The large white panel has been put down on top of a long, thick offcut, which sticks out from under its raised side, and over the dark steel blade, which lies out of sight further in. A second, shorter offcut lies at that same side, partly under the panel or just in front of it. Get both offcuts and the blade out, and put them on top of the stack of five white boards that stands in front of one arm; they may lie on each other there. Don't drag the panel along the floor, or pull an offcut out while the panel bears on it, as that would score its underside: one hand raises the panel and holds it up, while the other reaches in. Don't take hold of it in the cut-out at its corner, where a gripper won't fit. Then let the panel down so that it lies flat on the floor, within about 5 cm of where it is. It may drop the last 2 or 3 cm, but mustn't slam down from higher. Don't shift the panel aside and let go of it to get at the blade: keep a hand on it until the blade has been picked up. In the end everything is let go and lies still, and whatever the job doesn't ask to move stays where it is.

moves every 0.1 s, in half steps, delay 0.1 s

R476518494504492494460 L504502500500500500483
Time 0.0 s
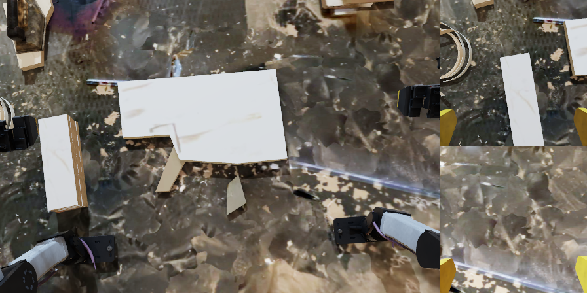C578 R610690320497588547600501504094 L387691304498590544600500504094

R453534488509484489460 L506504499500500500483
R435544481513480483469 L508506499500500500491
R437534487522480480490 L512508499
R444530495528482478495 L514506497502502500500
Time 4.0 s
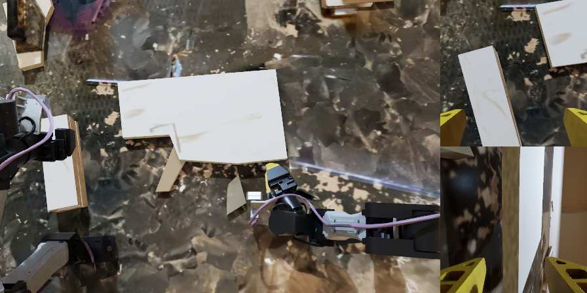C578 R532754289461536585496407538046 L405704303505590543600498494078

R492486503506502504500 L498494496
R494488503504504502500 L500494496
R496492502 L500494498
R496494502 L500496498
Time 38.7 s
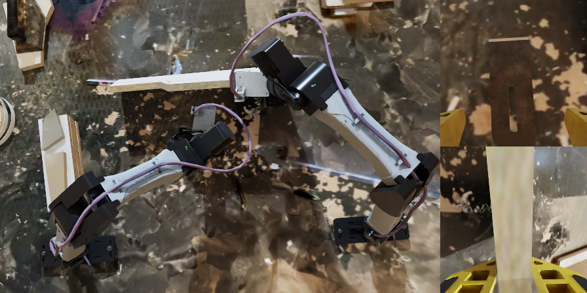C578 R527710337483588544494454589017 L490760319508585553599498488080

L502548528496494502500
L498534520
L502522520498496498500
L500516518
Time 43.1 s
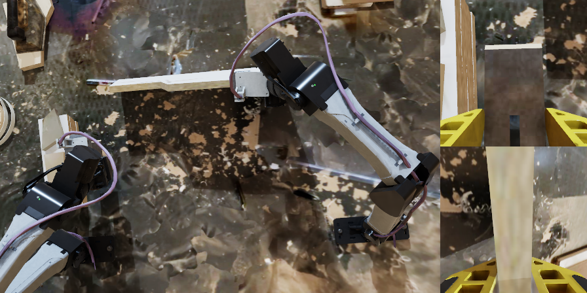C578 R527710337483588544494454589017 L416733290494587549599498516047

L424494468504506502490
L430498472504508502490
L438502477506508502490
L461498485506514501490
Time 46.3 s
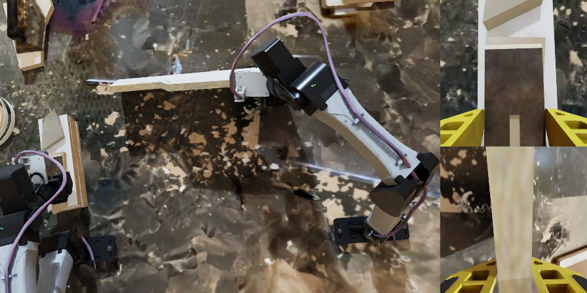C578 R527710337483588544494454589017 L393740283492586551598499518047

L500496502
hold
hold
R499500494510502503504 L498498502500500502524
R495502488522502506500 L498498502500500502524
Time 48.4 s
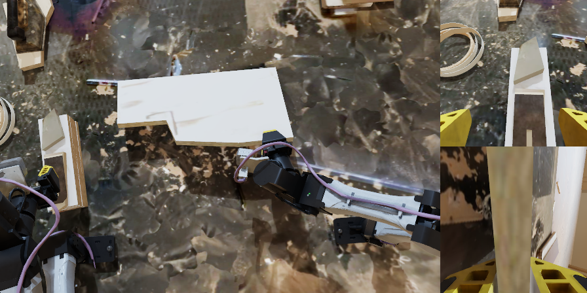C578 R530738309478549584497413549018 L389716284479559578597505523070

R499512494524506506490 L500506498
R499512494522506506490 L500506498
R499512494519506508514 L500504498
R499514494517504507500
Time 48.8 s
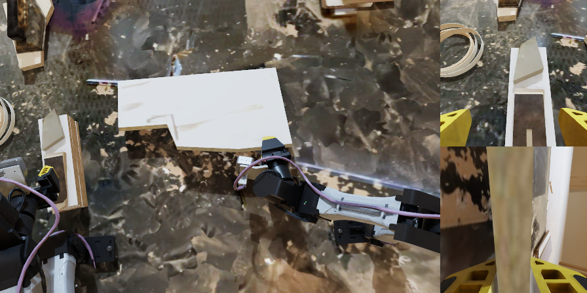C578 R530744306477545587496411545020 L389716283479560577597505522070

R498508496519506508500
R495458516537516519491
R488434529546522524492
R489438531546524524495
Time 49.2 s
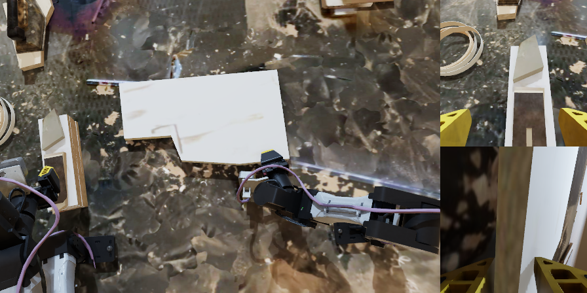C578 R531760299474554580487416553029 L389716283480560577597505522070

R491448531539522519500
R495456530529522516500
R500462526519520512514
R500474520511520509505
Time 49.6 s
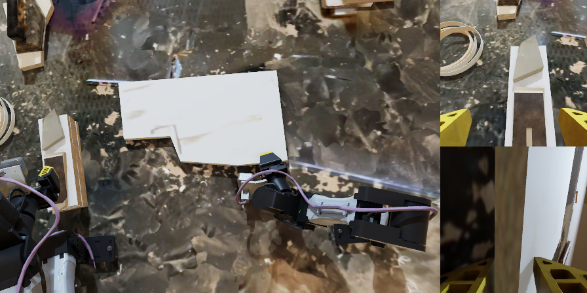C578 R531761299475550583493414550034 L389716283480560577597505522070

R501480514504516504505
R500490504498510500500
R500488500496508500506
R498486496494506499505
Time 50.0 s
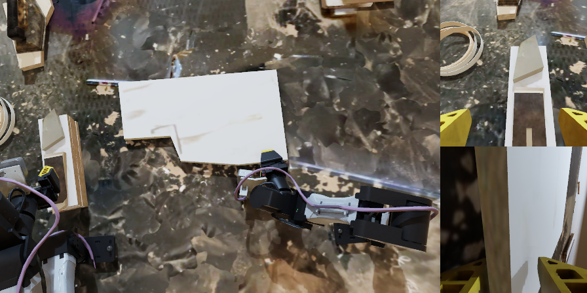C578 R531761300479553582497415553036 L389716283480560577597505522070

R497486484498500502500
R496484474502494502500
R499482462506490502500
R502478456508488503500
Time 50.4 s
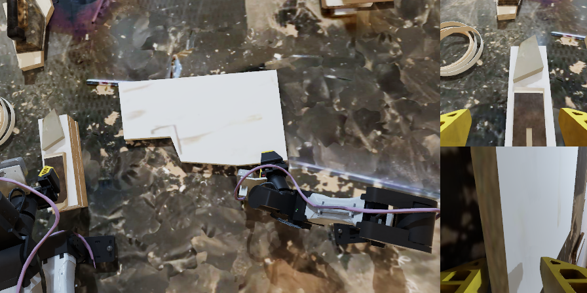C578 R530761296476557578499419559039 L389716283480560577597505522070

R506466456512486505500
R513454469518488503500
R515450487522494502500
R512440505528500502500
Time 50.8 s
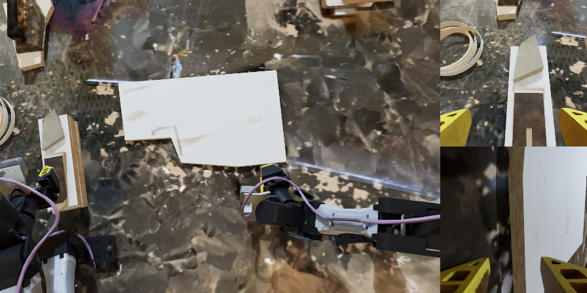C578 R530761285464562570495424565039 L389716283480560577597505522070

R506430519532504505500
R506422525536506507500
R504420528536506507500
R503422530538506505500
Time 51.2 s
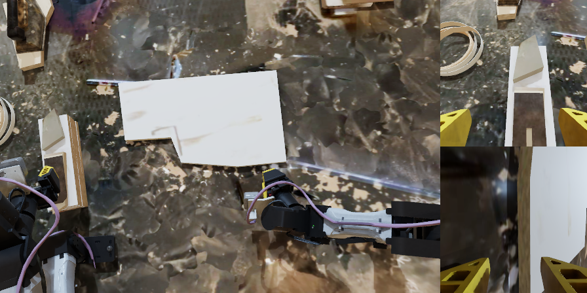C578 R530759283460561568495424565039 L389716283480560577597505522070

R505424531538506505500
R506426529538506505500
R506424529538508505500
R501428530536510505500
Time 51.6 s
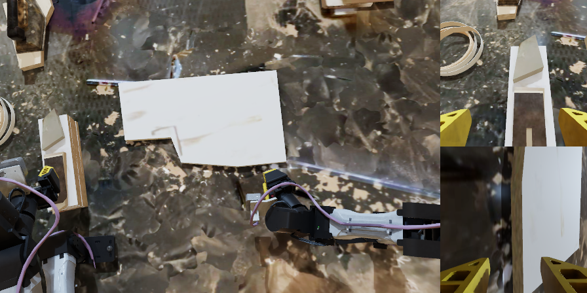C578 R531756283457559568495423564039 L389716283480560577597505522070

R503434532536510503500
R505438535536512501500
R505438535536512503500
R505438537534512503500
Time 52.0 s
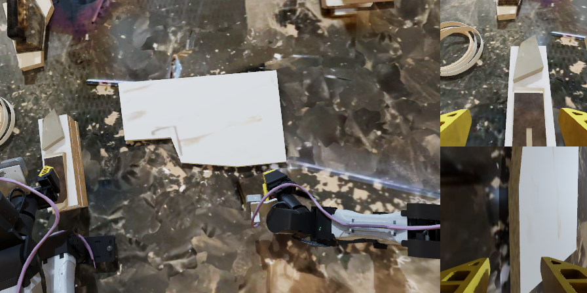C578 R530755282456559568495423564039 L389716283480560577597505522070

R505438537534512503500
R507442535534514503500
R509452535530516503500
R511462531526516500500
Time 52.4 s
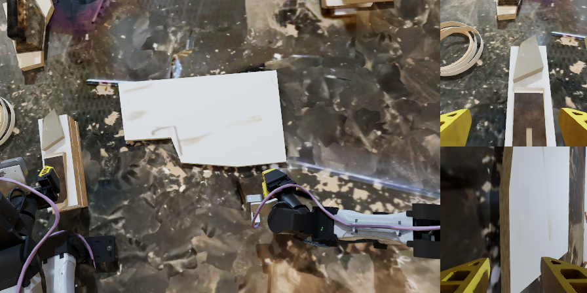C578 R530752283455555570495420559039 L389716283480560577597505522070

R512470527522516500500
R510474523518514502500
R508480519514512501500
R507486513508510503500
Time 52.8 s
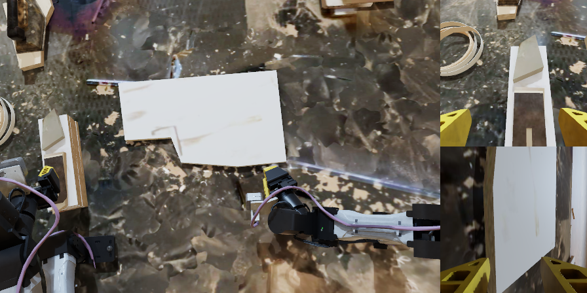C578 R530749286457550576496415553039 L389716283480560577597505522070

R503490508506506502500
R502494504
hold
hold
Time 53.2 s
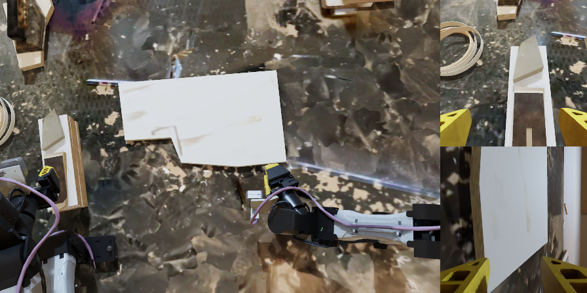C578 R531748287459547578499414551039 L389716283480560577597505522070

hold
hold
hold
hold
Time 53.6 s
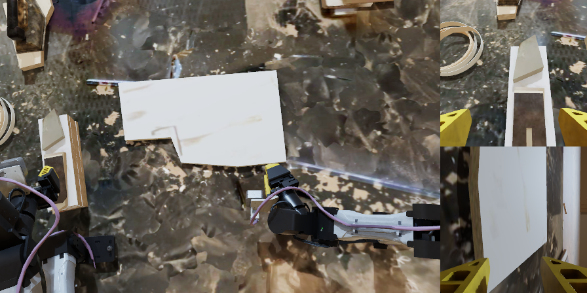C578 R531748287459547579499414551039 L389716283480560577597505522070

hold
hold
hold
hold
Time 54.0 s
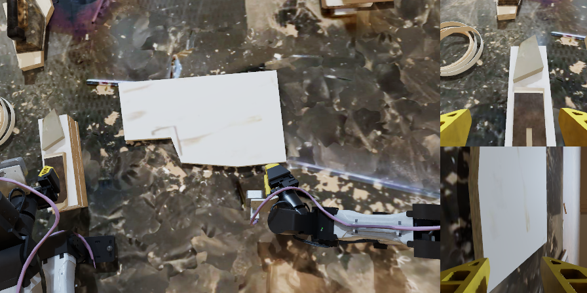C578 R531748287459547579499414551039 L389716283480560577597505522070

hold
hold
hold
hold
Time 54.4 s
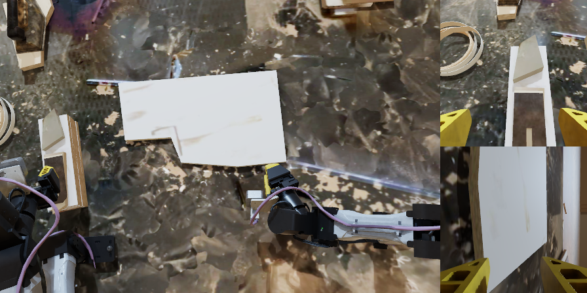C578 R531748287459547578499414551039 L389716283480560577597505522070

done
